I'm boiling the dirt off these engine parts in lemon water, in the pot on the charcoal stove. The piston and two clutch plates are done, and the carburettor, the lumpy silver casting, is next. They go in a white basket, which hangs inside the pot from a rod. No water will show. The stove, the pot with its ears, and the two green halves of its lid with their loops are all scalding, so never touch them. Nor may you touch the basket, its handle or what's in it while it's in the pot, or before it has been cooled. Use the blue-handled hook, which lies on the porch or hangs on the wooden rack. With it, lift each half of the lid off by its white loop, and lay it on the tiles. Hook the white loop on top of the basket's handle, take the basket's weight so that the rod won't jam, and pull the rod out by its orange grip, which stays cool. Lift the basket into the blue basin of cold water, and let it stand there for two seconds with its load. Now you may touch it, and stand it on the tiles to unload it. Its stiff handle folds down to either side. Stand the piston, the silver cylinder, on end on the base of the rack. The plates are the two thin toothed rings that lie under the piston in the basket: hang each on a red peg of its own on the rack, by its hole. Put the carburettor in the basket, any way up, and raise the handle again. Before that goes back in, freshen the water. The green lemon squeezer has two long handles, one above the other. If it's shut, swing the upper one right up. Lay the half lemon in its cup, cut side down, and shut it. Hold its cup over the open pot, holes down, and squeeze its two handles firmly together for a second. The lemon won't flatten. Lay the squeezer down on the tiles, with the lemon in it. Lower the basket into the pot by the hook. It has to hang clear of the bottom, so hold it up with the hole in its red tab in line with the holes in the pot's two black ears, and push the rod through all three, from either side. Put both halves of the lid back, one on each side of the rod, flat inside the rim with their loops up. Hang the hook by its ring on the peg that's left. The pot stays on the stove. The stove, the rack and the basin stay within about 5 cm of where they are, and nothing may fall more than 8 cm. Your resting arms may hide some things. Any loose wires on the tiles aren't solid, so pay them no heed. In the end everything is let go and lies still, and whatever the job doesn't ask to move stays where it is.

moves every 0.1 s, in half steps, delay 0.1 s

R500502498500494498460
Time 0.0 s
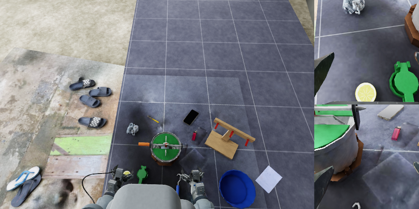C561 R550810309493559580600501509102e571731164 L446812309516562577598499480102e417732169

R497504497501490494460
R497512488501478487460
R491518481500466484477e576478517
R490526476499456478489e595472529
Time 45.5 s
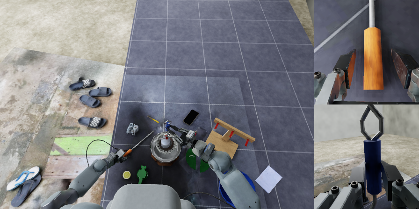C561 R510722342420499560560501580020e617732219 L440860342548573549568505427048e381744244

L485472487
L477458483
L474440475
L475430471
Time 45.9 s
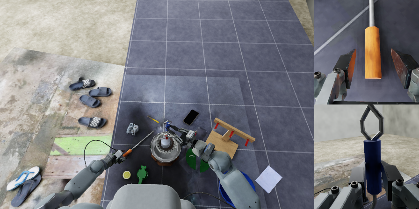C561 R510722342420499560560501580020e617732219 L437854340548573549568505427048e376739242

L479434472
L484444475
L490462482
L491476490
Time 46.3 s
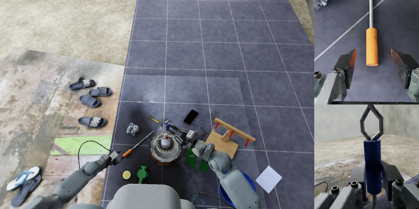C561 R510722342420499560560501580020e617732219 L432843335548573549568505427048e368729237

L497490497
L498496499
hold
hold
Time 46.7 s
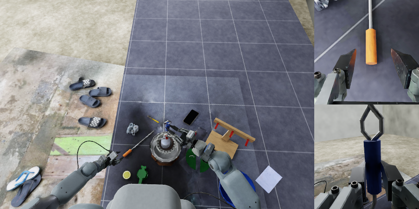C561 R510722342420499560560501580020e617732219 L432841334548573549568505427048e367726237

L496500499
L496500499
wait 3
R506500499
R509498496
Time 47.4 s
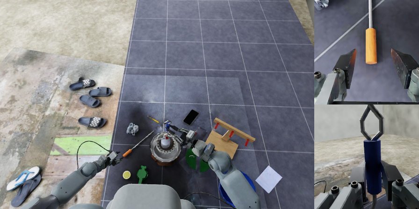C561 R510722342420498560560500580020e617732219 L432841334548573549568505427048e367726236

R520496491500502502490
R530492487500504502490
R542492480500508500490
R552492475500510500490
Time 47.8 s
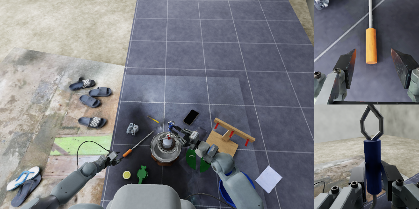C561 R515721341422498562562501578020e618729214 L432841334548573549568505427048e367726236

R566494468500512500490
R576496465500514500490
R589500460500518500490
R596502454498518500490
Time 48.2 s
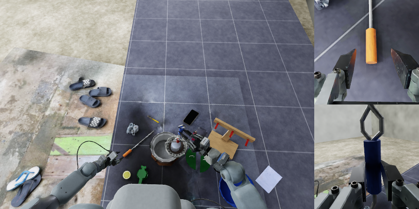C561 R529719335428497569569500572020e615723198 L432841334548573549568505427048e367726236

R599510451498520500490
R600516453500520500490
R597526452500520498490
R600532453498520499490
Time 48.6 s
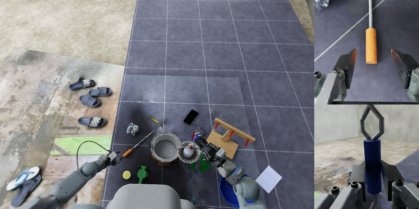C561 R548720326437497578578500563020e602720177 L432841334548573549568505427048e367726236

R599538451498520500490
R601540451499520502490
R599546451498520500490
R599546451498520500490
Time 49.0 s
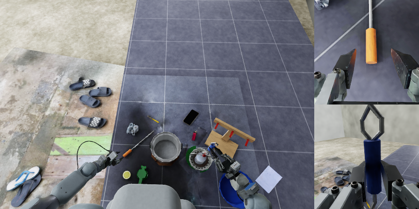C561 R567727316448497585585500552020e589716164 L432841334548573549568505427048e367726236

R599548450498520500490
R599548450499520502490
R599550450497520503490
R599550450496520501490
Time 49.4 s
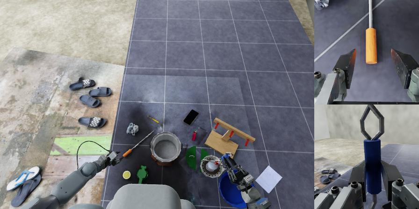C561 R586735306460497591591500540020e580715158 L432841334548573549568505427048e367726236

R599548450498520500490
R598548448499520502490
R598548448499520502490
R599546450500520500490
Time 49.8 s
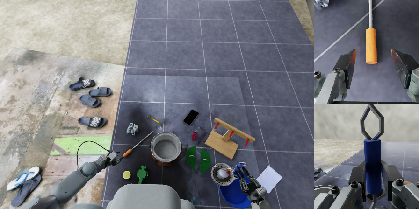C561 R605744297472497596596500528020e575715157 L432841334548573549568505427048e367726236

R594550453500518500490
R590554454499518502490
R579558459499516502490
R569562463500514500490
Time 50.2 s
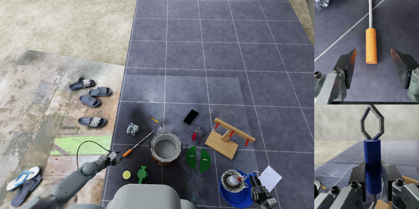C561 R622753288483497599599500517020e574719158 L432841334548573549568505427048e367726236

R555568470500512502490
R546572477499510502490
R531576484499506502490
R522578489
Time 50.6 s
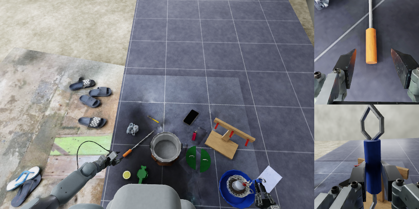C561 R632766282491497600600500509020e574725162 L432841334548573549568505427048e367726236

R513578493e496552534
R507574496e492552535
R508562498
R505554497
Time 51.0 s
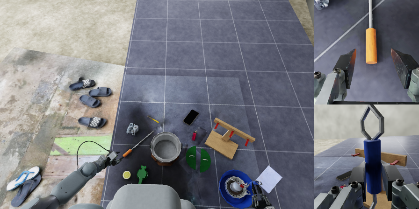C561 R634780282491497600600500509020e574734168 L432841334548573549568505427048e367726236

R501546498
R502538500
R502526500e495518515
R499526496e492516510
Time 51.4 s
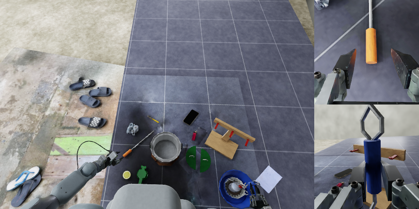C561 R634786282492496600600499508020e575738172 L432841334548573549568505427048e367726236

R501520494
R501518494
R499516494
R499514494
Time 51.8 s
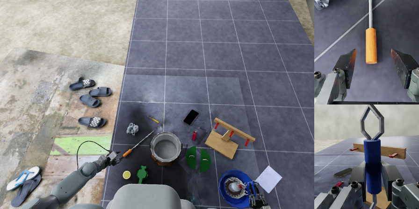C561 R634788282492495600600499508020e574741174 L432841334548573549568505427048e367726236

R497512495
R497512495
R497510497
R497508497
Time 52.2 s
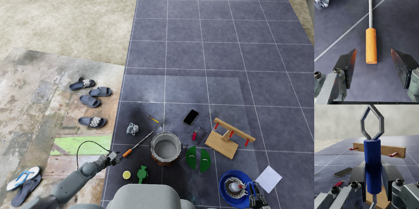C561 R635788282492496600600500508020e574741174 L432841334548573549568505427048e367726236

R497508497
R497508497
R497510497
R497510497
R497506497
R497506497
R497506497
R497506497
R497506497
R497506497
R500504498
hold
